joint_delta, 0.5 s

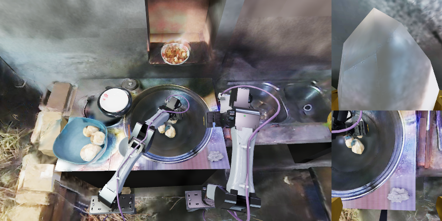R joints -12 77 97 -83 -6 -10, 275 -269 470, 45 1 -89, 0 -100 -2, 93. L joints -33 165 134 -32 0 -33, 527 -107 72, 39 -24 -89, -4 -97 25, 70. Camera -86 -16 1157, 52 -3 -85, -5 -100 1

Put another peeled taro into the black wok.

R500500500500500500501 L497535492533500504459
